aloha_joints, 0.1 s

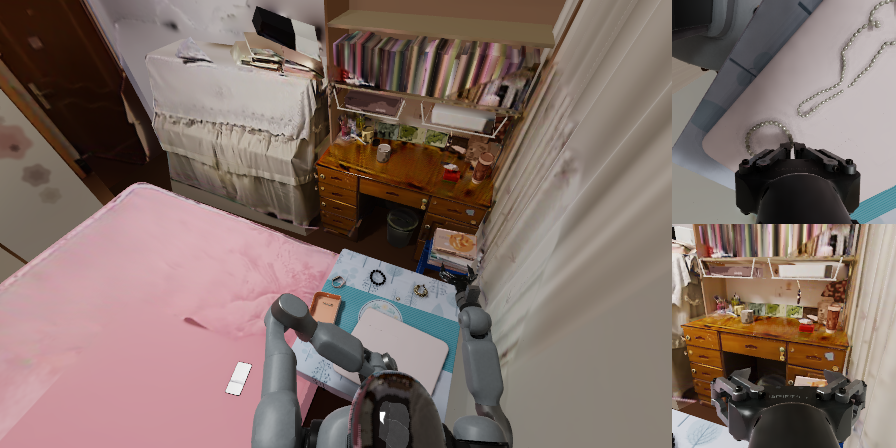R joints -59 64 34 103 28 -34 5, 654 -394 281, 97 -9 -24, -9 -100 0, 102. L joints -10 -78 93 -111 77 -26 38, 264 -143 37, 12 -39 -91, 96 29 0, 7. Camera -46 66 1332, 66 4 -75, 2 -100 -3
[-0.178, -1.354, 1.623, -1.933, 1.345, -0.460, 0.671, 0.06, -1.038, 1.110, 0.596, 1.789, 0.483, -0.602, 0.096, 1.00]

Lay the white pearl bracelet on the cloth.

[-0.156, -1.350, 1.618, -1.918, 1.362, -0.467, 0.669, 0.00, -1.038, 1.110, 0.596, 1.789, 0.483, -0.602, 0.096, 1.00]
